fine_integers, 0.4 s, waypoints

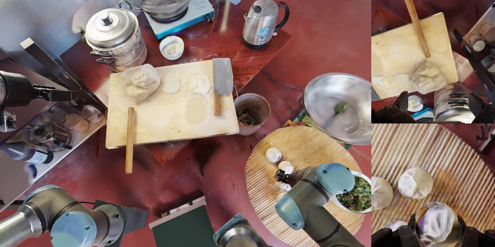R 312 -369 8, 3 4 -100, 31 95 5, 58. L 370 370 410, 47 1 -88, 0 100 2, 87. Camera 181 -90 852, 34 19 -92, 22 -97 -12
31169,-36915,839,4951,30727,659,5794,37023,36988,41034,78,26539,199,8745

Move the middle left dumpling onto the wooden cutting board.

43205,-30001,5578,-369,31125,595,5788,37023,36988,41033,79,26540,199,8750
